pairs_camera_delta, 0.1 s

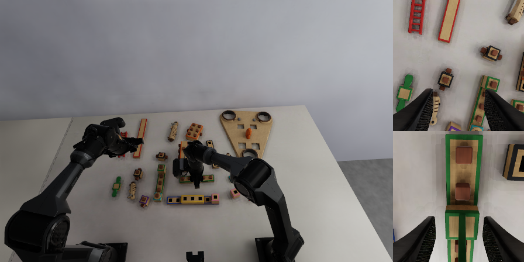R -1 205 914, 3 62 79, -5 -78 62, 46. L -269 73 789, 3 27 96, 97 -24 4, 50. Camera 887, -3 -62 -79

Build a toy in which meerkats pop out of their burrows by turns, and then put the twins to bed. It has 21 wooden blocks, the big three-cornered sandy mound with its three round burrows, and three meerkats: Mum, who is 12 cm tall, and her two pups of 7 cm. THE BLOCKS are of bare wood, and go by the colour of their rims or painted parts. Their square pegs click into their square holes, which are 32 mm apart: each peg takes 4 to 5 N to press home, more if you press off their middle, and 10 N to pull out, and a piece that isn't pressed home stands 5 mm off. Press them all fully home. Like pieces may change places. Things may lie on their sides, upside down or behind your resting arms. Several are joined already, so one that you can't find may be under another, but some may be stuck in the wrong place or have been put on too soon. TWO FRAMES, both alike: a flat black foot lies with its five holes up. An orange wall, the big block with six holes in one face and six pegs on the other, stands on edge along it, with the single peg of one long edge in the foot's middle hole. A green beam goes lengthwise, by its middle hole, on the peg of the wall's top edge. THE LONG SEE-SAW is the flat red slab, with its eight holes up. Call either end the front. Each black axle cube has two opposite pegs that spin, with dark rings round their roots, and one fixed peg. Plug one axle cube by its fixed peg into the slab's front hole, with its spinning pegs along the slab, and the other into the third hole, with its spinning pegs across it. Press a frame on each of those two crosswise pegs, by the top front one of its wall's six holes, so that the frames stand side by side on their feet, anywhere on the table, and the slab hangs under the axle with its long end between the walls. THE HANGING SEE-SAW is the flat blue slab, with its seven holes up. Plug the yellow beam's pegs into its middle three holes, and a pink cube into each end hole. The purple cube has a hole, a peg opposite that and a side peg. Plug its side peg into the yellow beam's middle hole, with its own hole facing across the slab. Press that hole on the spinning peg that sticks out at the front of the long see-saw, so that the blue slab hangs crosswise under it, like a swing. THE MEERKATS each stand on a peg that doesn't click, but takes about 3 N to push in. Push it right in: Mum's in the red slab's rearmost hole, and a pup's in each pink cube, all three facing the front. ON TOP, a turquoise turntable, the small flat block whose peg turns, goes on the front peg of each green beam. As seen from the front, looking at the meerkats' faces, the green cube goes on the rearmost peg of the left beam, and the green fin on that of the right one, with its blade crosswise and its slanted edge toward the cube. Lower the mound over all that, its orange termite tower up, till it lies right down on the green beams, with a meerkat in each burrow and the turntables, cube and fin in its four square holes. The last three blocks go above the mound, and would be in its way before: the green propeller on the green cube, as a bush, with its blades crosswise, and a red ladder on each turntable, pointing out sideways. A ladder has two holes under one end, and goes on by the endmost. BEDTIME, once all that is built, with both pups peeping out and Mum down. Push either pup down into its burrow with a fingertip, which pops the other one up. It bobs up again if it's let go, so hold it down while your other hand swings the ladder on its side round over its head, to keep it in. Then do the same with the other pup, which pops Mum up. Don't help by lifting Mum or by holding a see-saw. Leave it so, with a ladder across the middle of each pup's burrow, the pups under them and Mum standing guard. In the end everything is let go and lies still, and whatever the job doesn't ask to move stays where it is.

R: position x=+1 y=+5 z=+7 rotation rx=+0.3 ry=-0.1 rz=+0.8 grip=-1 | L: grip=-1
